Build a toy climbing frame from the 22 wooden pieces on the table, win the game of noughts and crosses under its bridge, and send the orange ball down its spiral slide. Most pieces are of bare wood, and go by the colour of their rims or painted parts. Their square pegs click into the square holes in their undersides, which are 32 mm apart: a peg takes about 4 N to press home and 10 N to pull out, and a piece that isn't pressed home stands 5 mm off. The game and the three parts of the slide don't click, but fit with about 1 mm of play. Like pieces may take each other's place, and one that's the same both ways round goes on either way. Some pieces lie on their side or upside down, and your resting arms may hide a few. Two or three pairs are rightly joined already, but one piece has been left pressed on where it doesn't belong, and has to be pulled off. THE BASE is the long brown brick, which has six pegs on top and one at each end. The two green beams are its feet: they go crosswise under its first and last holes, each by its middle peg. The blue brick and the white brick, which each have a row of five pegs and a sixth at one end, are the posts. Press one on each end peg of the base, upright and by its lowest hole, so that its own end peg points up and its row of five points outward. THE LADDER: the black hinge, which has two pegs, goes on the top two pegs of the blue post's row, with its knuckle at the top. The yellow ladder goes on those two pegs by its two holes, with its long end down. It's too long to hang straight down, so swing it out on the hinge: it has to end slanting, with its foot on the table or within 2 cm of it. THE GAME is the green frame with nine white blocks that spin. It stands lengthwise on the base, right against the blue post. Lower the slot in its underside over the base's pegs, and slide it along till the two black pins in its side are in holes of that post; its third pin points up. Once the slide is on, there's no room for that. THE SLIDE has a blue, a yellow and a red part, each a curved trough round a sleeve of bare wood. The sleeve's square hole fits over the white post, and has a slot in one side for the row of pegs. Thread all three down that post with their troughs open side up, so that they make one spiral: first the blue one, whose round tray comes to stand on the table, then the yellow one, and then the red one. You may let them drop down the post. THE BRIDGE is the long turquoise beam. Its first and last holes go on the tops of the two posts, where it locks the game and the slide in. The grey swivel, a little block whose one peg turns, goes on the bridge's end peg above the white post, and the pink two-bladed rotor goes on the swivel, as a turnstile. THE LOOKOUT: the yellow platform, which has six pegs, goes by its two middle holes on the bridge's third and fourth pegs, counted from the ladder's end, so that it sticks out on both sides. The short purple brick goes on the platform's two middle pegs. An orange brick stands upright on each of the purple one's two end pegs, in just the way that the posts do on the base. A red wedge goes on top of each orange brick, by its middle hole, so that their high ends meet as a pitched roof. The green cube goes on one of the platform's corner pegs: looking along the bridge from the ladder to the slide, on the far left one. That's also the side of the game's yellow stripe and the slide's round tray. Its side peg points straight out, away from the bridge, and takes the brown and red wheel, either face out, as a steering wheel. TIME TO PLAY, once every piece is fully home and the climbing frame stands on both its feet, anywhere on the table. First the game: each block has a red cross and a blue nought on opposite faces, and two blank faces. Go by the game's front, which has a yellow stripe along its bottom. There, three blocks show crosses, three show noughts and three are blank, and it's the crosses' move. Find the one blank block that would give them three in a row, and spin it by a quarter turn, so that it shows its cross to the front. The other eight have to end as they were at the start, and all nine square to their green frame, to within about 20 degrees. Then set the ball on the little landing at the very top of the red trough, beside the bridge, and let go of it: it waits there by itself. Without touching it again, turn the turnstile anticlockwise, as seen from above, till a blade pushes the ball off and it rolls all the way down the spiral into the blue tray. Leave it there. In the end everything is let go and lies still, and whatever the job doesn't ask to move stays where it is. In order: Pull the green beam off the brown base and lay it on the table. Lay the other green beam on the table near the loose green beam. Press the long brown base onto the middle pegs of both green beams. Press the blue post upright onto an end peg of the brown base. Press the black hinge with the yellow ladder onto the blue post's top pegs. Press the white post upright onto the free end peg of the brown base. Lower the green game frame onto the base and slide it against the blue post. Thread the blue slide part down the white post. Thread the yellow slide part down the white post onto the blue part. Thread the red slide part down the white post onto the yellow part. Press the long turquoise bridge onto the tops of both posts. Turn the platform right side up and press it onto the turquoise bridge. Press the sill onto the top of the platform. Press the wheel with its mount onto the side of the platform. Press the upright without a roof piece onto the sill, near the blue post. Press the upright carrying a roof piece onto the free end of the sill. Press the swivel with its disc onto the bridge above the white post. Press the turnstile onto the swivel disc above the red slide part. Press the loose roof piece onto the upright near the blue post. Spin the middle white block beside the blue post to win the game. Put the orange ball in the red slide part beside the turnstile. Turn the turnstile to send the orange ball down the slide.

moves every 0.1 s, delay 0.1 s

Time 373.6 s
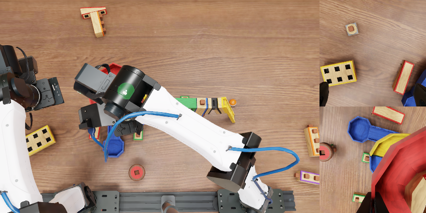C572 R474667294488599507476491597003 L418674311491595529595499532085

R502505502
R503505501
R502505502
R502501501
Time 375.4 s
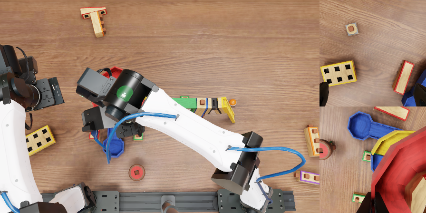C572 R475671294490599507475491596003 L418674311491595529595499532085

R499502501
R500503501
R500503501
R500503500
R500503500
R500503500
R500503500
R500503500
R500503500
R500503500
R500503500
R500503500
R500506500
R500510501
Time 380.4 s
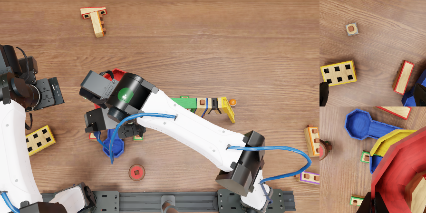C572 R476676295490599507474491596003 L418674311491595529595499532085

R502503503
R502503503
R502503503
R502503503
R501503502
R501503501
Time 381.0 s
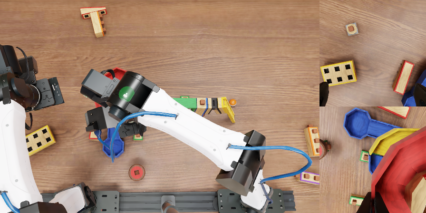C572 R476676295490599507474490596003 L418674311491595529595499532085

R501503500
R501503500
R500502500
hold
hold
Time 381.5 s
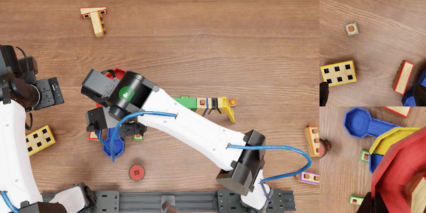C572 R477676295491599507474491596003 L418674311491595529595499532085

R500501500
R500502501
R500504500
R501505500
R501505500499501500498
R501505500
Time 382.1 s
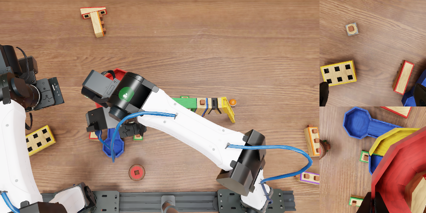C572 R476677295491599507474491596003 L418674311491595529595499532085

R501505500
R501505500
R501505500
R501505500
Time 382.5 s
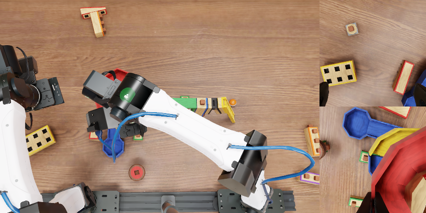C572 R476677295490599507474490596003 L418674311491595529595499532085

R501505500
R501505500
R500505500
R501505500
R500505500
R500504500
R500504500
R500504500
R500504500
R500504500
R500502500
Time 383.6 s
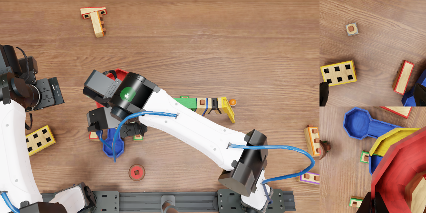C572 R477678295490599507474491596003 L418674311491595529595499532085

R500502500
R500502500
R500502500
R500502500
R500502500
R500502500
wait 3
R499497502497500505498
R499492504495499509498
R500492504493499511498
R501492503493499511498
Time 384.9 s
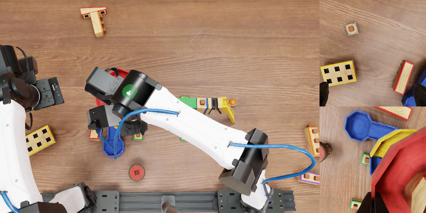C572 R476678296486599503475494597003 L418674311491595529595499532085

R502493502494498510498
R502493502495498510498
R502494501498498508498
R501494500500498506498
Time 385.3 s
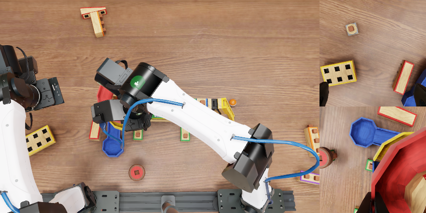C572 R477680296480598493476502597003 L418674311491595529595499532085

R501493499502498504498
R501492500502498503498
R501493500502499503498
R501496499502499503498
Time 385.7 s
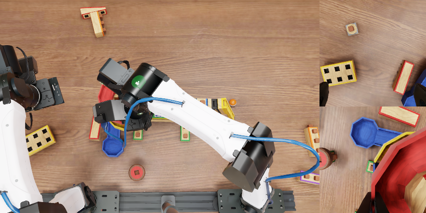C572 R477682296479597492476503597003 L418674311491595529595499532085

R501497499502499502498
R502493499502498503498
R502490499502498503498
R502490499502498503498
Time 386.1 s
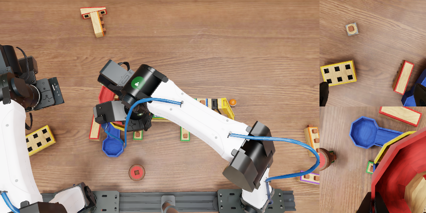C572 R477684296479597491476504597003 L418674311491595529595499532085

R502489499502499503498
R501489499502499503498
R501489499502499503498
R501489500502499502498
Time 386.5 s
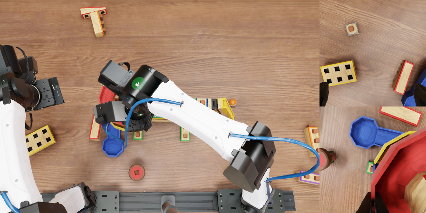C572 R477685296479597491476503597003 L418674311491595529595499532085

R501489500502499502498
R500489500502499502498
R500489500502499502498
R500489500502499502498
R499490501502499503498
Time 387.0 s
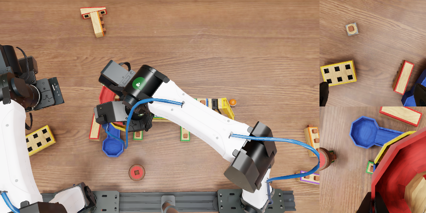C572 R477684296479597491476503597003 L418674311491595529595499532085

R498491501502500502498
R499492501
R498492501
R498493502
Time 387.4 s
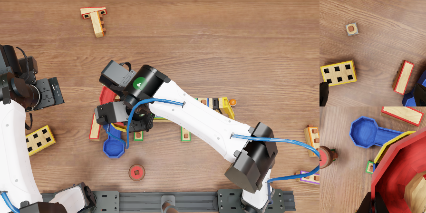C572 R478684296479597491475503597003 L418674311491595529595499532085

R498493502
R497494502
R497495502
R497496502
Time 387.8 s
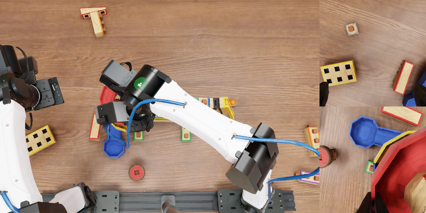C572 R478683296479597492475503597003 L418674311491595529595499532085

R497496502
R498502500500500500498
R499508498498500499498
R498502500499500500498
R497496501501500502498
R497496501501500502523
R497497501501500502523
R498501500500500501515
R500519498496500496500
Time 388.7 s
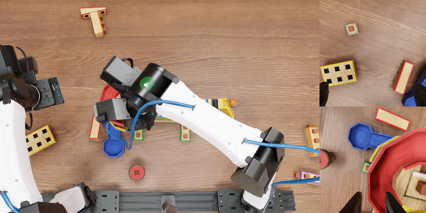C572 R477675297472596497475496597025 L418674311491595529595499532085

R501533498494500492500
R501535498493500492500
R504528499493500492500 L489502510500502500470
R506519499493500492500 L478504520500504501470
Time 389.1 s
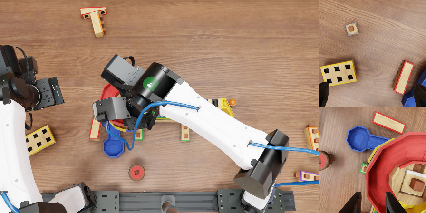C572 R477675297472596498475495597025 L418674311491595529595499532077

R509504500494500494500 L470504529500506501486
R504497502497500498500 L478501524501507501500
R508490509499503500500 L477502523501508501500
R515486512498506499500 L474503524502509501500
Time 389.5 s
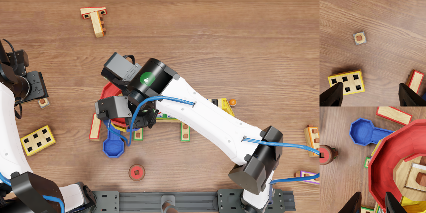C572 R479675297477597494477500597025 L410677317491596526595500531056

R520478516499509500500 L467507528501509501500
R522486520500512500500 L466511525500510501500
R525496520499514499500 L466513524501511501500
R529501520498515498500 L466513523501511501500
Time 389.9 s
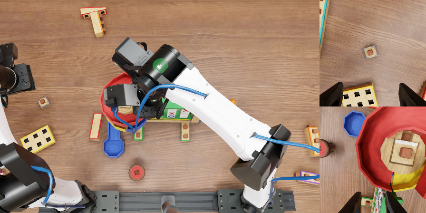C572 R485671303477597496486501599025 L399681324493596525596501526056

R532501518499516498500 L465514521501511500500
R532502517499517498500 L465516519501510500500
R532501516499517499500 L465518518502510500500
R532501516499517499500 L465519516502510501500
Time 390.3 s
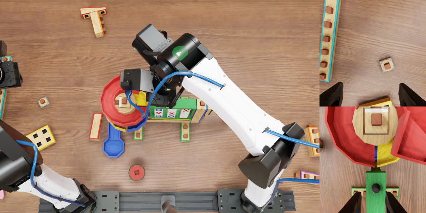C572 R494670311477597500504501600025 L386687329495597524598500520056

R533501515499517499500 L465520514502510501500
R533502514499517499500 L465521512502510500500
R533503512499517499500 L466523510502510500500
R533503511499517499500 L466524509502510500500
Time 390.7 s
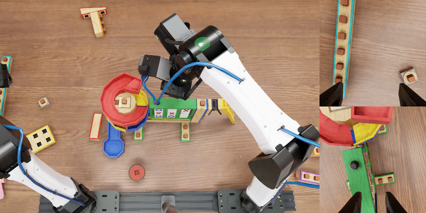C572 R504669317477597505522500598025 L374695331496597524599500515056

R533503509498517499500 L467525508502510500500
R537503509498518499500 L467526506503510500500
R540503510499520499500 L468527504503509500500
R533503507499516499500 L476522503502508500500
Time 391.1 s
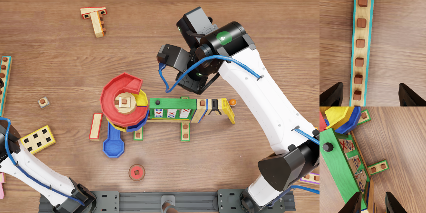C572 R515669322478597509540500592025 L363704332498597524600500510056

R535504505499517499500 L486522506502507500500
R538505505498519499500 L495523510502506500500
R532505503498516499500 L499518510502505499500
R534505502499517499500 L502513507501504498500
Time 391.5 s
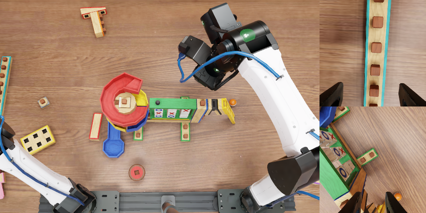C572 R527669326481597514557500582025 L358711332498597524600500506056

R536506501499518499500 L503508506501504498500
R532505499498516499500 L502504506502503499500
R533505499499517499500 L501503506502503500500
R536507497499519500500 L501503506502503500500
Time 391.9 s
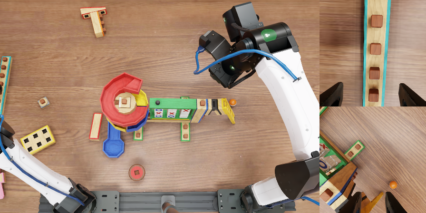C572 R538669328484597518571499571025 L358713332499597524600499505056

R531507496498516499500 L502503506502503499500
R533506495498517499500 L503503504501503499500
R536508494498519500500 L502502504
R530508494498516500500 L501500503
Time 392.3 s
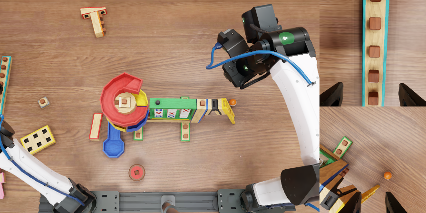C572 R548669328487597521582499557025 L358714333500597525600499504056

R531507492499517500500 L499499502
R534508491499519500500 L499499501
R528508491498515500500
R530508490498517500500
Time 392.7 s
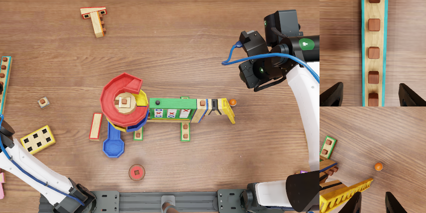C572 R559670327491597524592499540025 L358714333501597525600499503056

R533509488499519501500
R541510484499523501500
R541509482499524500500
R539510480499524500500
